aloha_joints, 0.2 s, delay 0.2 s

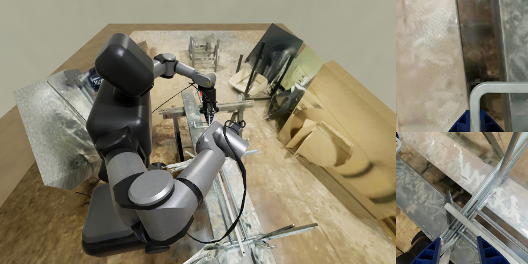R joints -110 -91 96 -118 56 -47 93, 372 -125 214, 22 53 -82, 64 -71 -29, 31. L joints -65 68 -64 -86 -78 -69 -23, 410 209 39, -3 -34 -94, -100 8 0, 8. Camera 181 -560 831, 13 65 -74, 98 -19 0
[-1.140, 1.188, -1.110, -1.500, -1.360, -1.206, -0.406, 0.08, -1.918, -1.595, 1.672, -2.061, 0.984, -0.813, 1.620, 0.31]

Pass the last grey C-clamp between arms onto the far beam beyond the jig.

[-1.165, 1.168, -1.126, -1.495, -1.350, -1.207, -0.454, 0.00, -1.918, -1.595, 1.672, -2.061, 0.984, -0.813, 1.620, 0.32]
